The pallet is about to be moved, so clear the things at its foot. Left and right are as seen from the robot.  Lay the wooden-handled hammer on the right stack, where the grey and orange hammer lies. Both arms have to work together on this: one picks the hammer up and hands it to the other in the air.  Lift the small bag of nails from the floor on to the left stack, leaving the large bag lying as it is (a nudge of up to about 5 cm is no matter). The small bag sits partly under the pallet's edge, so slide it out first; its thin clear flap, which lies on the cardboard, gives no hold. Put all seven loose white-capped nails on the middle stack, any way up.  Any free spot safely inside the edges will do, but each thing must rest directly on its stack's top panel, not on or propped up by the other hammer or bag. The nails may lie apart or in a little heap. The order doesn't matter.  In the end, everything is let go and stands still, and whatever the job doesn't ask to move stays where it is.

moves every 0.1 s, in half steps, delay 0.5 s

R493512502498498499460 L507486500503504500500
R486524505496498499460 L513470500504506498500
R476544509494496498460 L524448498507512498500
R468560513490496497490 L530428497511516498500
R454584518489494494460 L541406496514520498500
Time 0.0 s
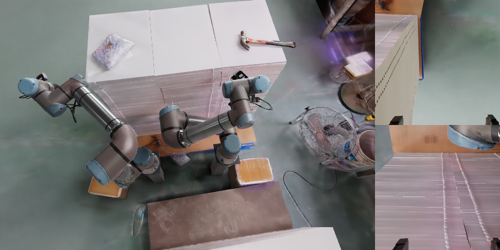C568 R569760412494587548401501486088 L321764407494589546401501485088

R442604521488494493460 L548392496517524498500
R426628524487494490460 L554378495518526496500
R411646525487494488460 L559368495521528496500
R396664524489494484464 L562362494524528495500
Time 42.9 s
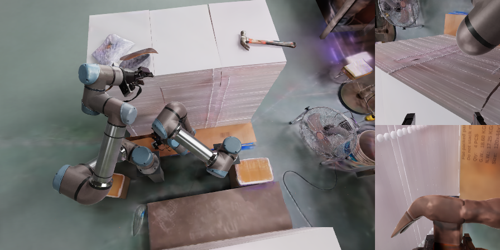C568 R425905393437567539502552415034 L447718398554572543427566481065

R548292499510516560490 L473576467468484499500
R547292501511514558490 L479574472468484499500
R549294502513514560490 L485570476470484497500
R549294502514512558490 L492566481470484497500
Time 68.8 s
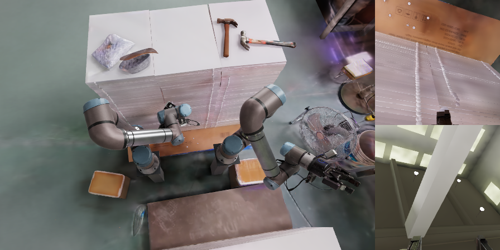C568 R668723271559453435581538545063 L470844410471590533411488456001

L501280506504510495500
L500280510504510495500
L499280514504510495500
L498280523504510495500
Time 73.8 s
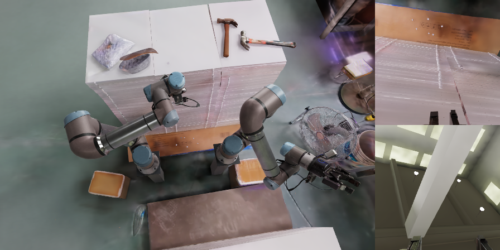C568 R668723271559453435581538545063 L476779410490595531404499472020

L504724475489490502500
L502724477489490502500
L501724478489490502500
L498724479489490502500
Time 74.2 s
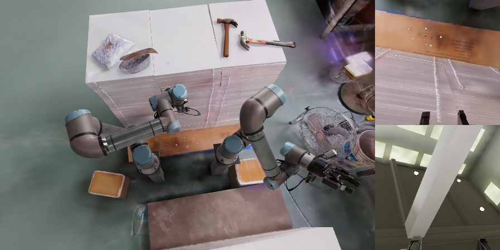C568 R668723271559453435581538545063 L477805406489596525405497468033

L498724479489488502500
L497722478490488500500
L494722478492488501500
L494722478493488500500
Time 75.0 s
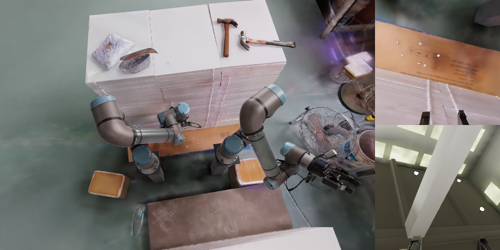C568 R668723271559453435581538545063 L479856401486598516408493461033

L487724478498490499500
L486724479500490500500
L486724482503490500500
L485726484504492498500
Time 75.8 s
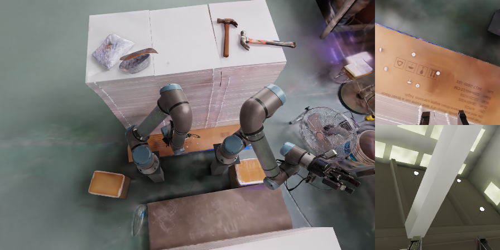C568 R668723271559453435581538545063 L477910396485598511412492454033

L479678502517494500500
L479662504519496502500
L481636508520496503500
L483618510519496504500
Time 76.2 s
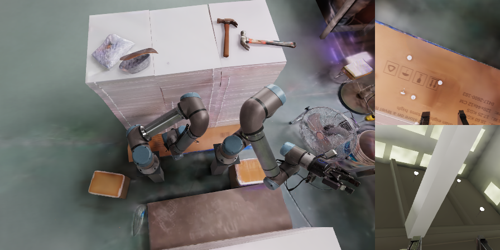C568 R668723271559453435581538545063 L476936395485598512413493450033

L487582508515498504500
L491554506509498502500
L495530504
L497516500
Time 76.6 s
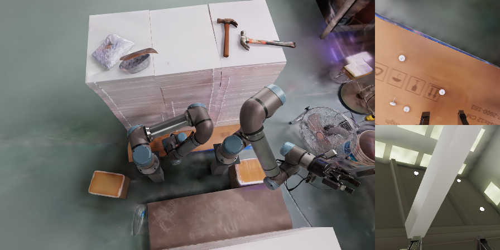C568 R668723271559453435581538545063 L474959395485597518415497448033

L500510500
L500506500
hold
hold
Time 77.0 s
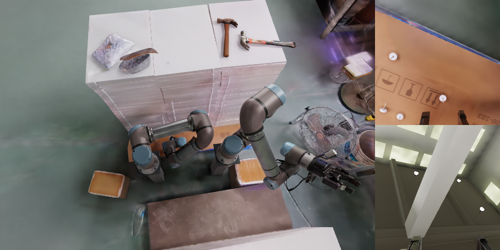C568 R668723271559453435581538545063 L472972396483595525416499446033

hold
hold
hold
L499504502500498500500
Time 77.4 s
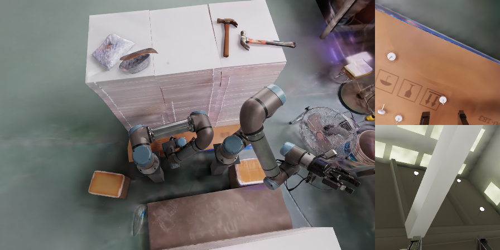C568 R668723271559453435581538545063 L472974396484595526416500446033

L499508502500494500500
L498516503500492500500
L496522505500488500500
L495526506500488500500
L494530508500488500500
L494528508500490500500
L494528508500492500500
L494528508
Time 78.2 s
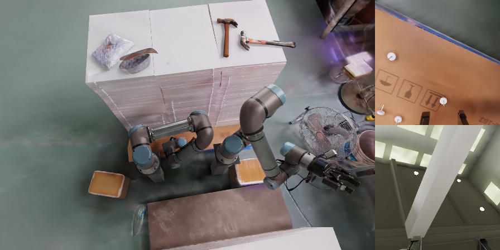C568 R668723271559453435581538545063 L472975396483595526417500445033

L494528508
L494530508
L494530508
L494526508
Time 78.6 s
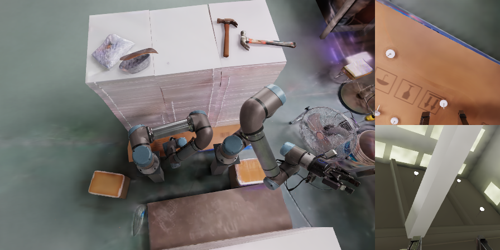C568 R668723271559453435581538545063 L471978397482595525419500441033

L494526508
L494526508
L492526507
L494524505
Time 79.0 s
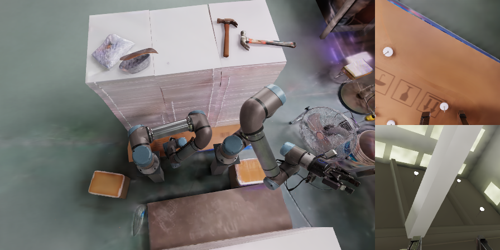C568 R668723271559453435581538545063 L471982398481595525420500439033

L494522505
L496518505
L496514505
L498510503
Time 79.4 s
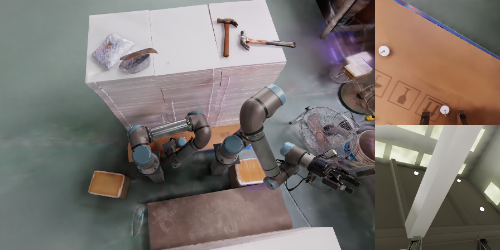C568 R668723271559453435581538545063 L470985399481595524420500439033

L499508502
L499506502
L499504502
L497504500
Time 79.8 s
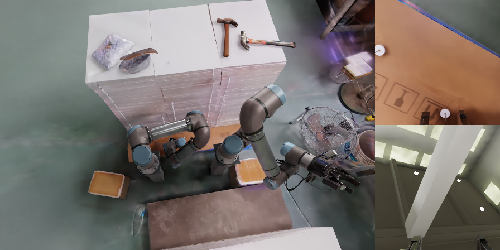C568 R668723271559453435581538545063 L470987399481595524420500439033

L497504500
L497504500
hold
hold
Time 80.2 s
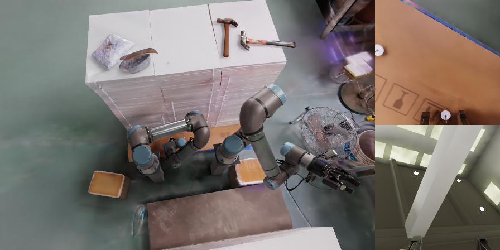C568 R668723271559453435581538545063 L470989400481595524420500439033

L500502500
L500502500
L502504501
hold
hold
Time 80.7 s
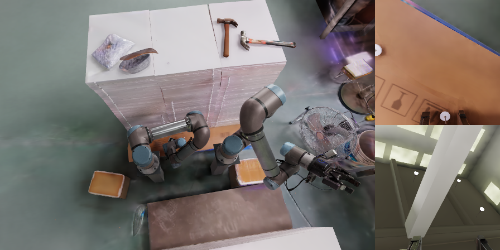C568 R668723271559453435581538545063 L469989400481595524420500439033

L500504500
hold
hold
L500504500
hold
L500504500
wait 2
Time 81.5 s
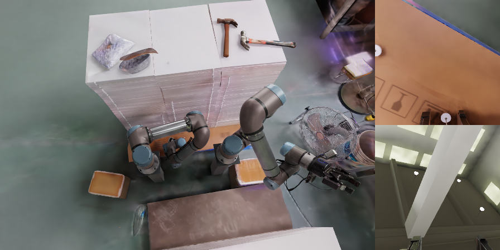C568 R668723271559453435581538545063 L469990400481595525421500439033

L500502500
L500502500
L500502500
hold
hold
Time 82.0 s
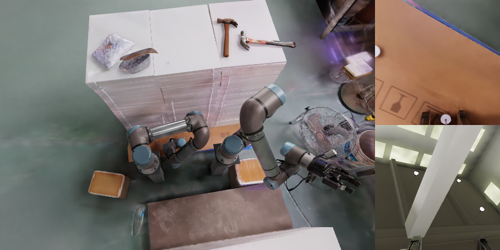C568 R668723271559453435581538545063 L469991400481595524421500439033

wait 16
L500496500500500500468
L498494499500500500468
L498494499500500500468
L498494499
L500496497500500500480
L501496498500500500491
L506480499500500500491
L507466498499500502491
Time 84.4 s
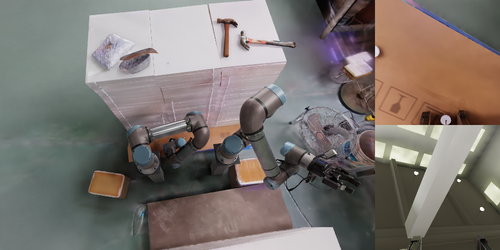C568 R668723271559453435581538545063 L469991400481595524421500439033

L510444497
L509426494498502503491
L510404493
L512388494496504505491
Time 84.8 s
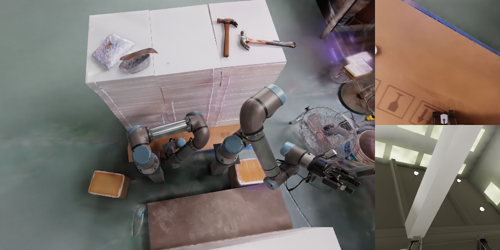C568 R668723271559453435581538545063 L469990399481595524421500439010

L512370494496504505491
L512358497495504506491
L512356497496504505491
L513358500496504505491
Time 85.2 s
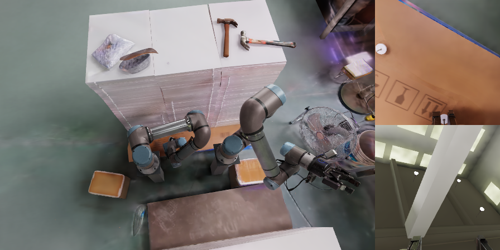C568 R668723271559453435581538545063 L470986399481595524420499439010

L510368500496504505491
L510380500496504505491
L507412500
L504442501
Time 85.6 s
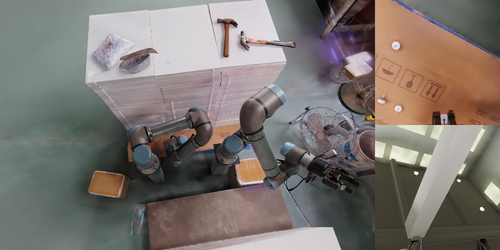C568 R668723271559453435581538545063 L472970399479595523420497441010

L502468501
L500486500
L500494500
hold
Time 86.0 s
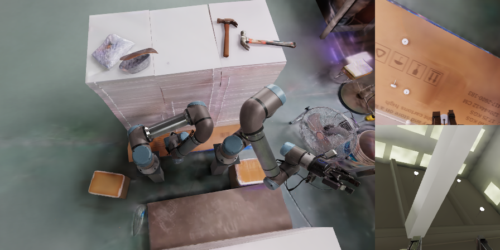C568 R668723271559453435581538545063 L473953399478595522419494442010

hold
hold
hold
hold
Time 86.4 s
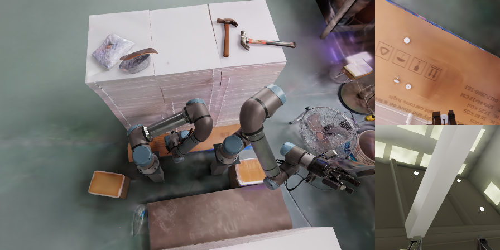C568 R668723271559453435581538545063 L473948399477595522418493443010

L503470502
L506438505
L508394509499502502491
L512358511498504503491
L513328512498506503491
L513308512498506503491
L513294512498508503491
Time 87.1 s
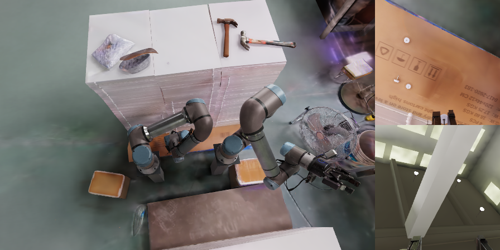C568 R668723271559453435581538545063 L474947399477595521418493443010

L513288512500508503491
L510284513500508503491
L510282513500508503491
L509282512500508500491
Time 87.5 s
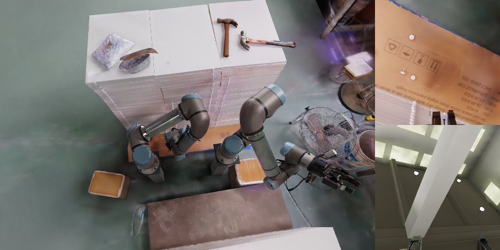C568 R668723271559453435581538545063 L475932400476595521418492444010

L507280510500508500491
L507280510500508500491
L507280510500508500491
L506280512503510500491
